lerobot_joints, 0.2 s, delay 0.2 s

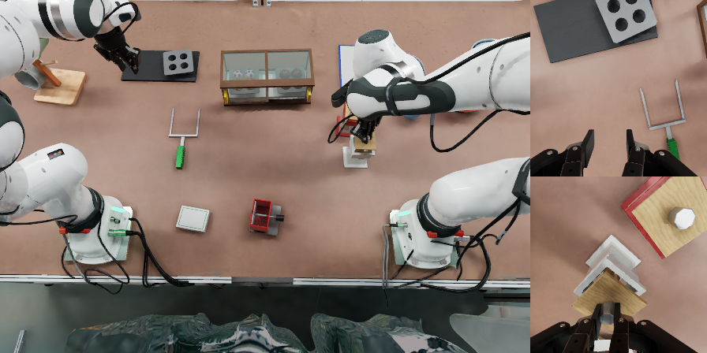R joints 15 -16 24 -155 7 121 -10, 237 -338 149, -24 -22 -95, 69 -72 -1, 19. L joints 34 -22 -49 -141 -19 123 14, 427 415 241, 0 0 -100, -25 -97 0, 41. Camera -234 -27 1034, 36 1 -93, 1 -100 -1
{"right_j1.pos": 15.2, "right_j2.pos": -15.6, "right_j3.pos": 24.3, "right_j4.pos": -154.6, "right_j5.pos": 6.7, "right_j6.pos": 120.8, "right_j7.pos": -10.0, "right_grip.pos": 21, "left_j1.pos": 34.5, "left_j2.pos": -21.9, "left_j3.pos": -48.9, "left_j4.pos": -140.7, "left_j5.pos": -19.1, "left_j6.pos": 123.2, "left_j7.pos": 14.1, "left_grip.pos": 46}

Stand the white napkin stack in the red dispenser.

{"right_j1.pos": 15.0, "right_j2.pos": -13.8, "right_j3.pos": 24.8, "right_j4.pos": -155.2, "right_j5.pos": 6.5, "right_j6.pos": 122.6, "right_j7.pos": -9.1, "right_grip.pos": 0, "left_j1.pos": 34.5, "left_j2.pos": -21.9, "left_j3.pos": -48.9, "left_j4.pos": -140.7, "left_j5.pos": -19.1, "left_j6.pos": 123.2, "left_j7.pos": 14.1, "left_grip.pos": 45}
